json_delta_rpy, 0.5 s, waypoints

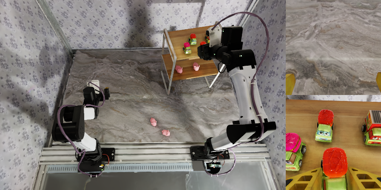R 405 -244 366, 77 21 -60, 25 -97 -1, 28. L 381 325 61, 87 4 -49, 4 -100 -2, 93. Camera -149 33 951, 48 1 -88, -1 -100 -2

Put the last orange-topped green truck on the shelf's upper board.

{"right": {"position": {"x": 21.6, "y": -15.4, "z": 1.2}, "rotation": {"roll": 0.0, "pitch": -1.1, "yaw": -4.7}, "grip": 0.00}, "left": {"position": {"x": 0.0, "y": -0.1, "z": 0.0}, "rotation": {"roll": 0.0, "pitch": -0.1, "yaw": -0.1}}}
